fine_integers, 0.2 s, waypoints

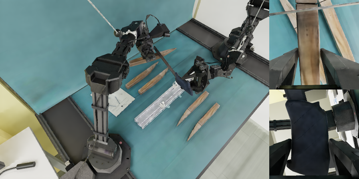R -12 35 175, 40 92 -2, -24 8 -97, 47. L 213 34 157, -12 -25 -96, -92 38 1, 27. Camera -211 496 792, 42 -37 -83, -66 -75 0
-1154,3459,17538,-15076,5214,-1236,4742,21340,3438,15703,16079,-24052,2129,2715

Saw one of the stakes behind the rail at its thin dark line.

-1492,3227,18341,-15214,5130,-1191,340,21361,3447,15700,16074,-24051,2131,0
